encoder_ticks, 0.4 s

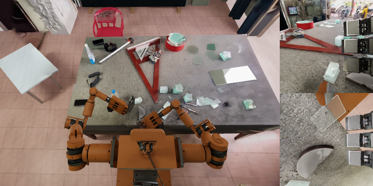R joints 139 -78 -136 -69 -57 -88 68, 301 -36 30, 42 4 -91, -26 -95 -16, 53, tips -133 -50 134, -153 -110 131, -131 -140 130, -107 -164 117. L joints -126 -66 -69 72 -109 -108 -32, 473 175 162, 85 -15 -51, 5 -93 37, 44, tips -133 60 129, -139 111 126, -114 137 127, -89 161 115. Camera -110 28 1374, 49 1 -87, 0 -100 -1
3631,1159,499,1259,1396,1043,2821,53,-133,-50,134,-153,-110,131,-131,-140,130,-107,-164,117,614,1301,1260,2869,806,825,1684,44,-133,60,129,-139,111,126,-114,137,127,-89,161,115

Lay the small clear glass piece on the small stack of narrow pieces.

3636,1150,495,1269,1396,1039,2818,52,-133,-50,134,-152,-110,131,-131,-140,130,-107,-164,117,614,1301,1260,2869,806,825,1684,43,-133,60,129,-139,111,126,-114,137,127,-89,161,115
